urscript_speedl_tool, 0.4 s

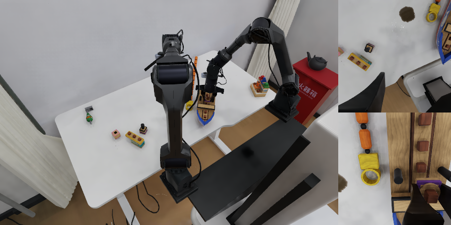R 208 839 802, 0 100 0, 98 0 -21, 30. L 8 621 676, 1 100 9, 99 -2 14, 115. Camera 932, 0 77 64, 100 0 0

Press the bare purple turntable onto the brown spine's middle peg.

speedl(in_tool([-0.001, -0.001, 0.000, 0.00, 0.00, 0.00]), a=5) # right
rq_move(255) # right
speedl(in_tool([0.000, 0.000, 0.000, 0.00, 0.00, 0.00]), a=5) # left
rq_move(20) # left
